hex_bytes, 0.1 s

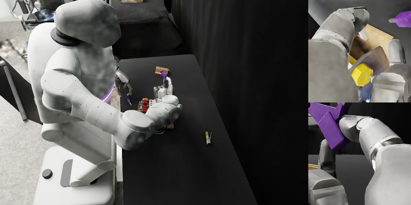R 67 803 931, -3 -48 88, 49 -77 -41, 15, tips -42 -83 194, -41 -106 195, -24 -78 97, -5 -82 91, 16 -87 80. L -185 1007 1015, 5 76 -65, 92 21 32, 34, tips -47 73 197, -45 115 197, -25 77 99, -5 79 94, 14 83 85. Camera 1058, 0 73 69, 100 0 0

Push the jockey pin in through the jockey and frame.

8097F47FF8048137EAFFF8008008008008008008008008008008008008008008008047FC7FF8008008009B6800800800800800800800800800800800800800800800
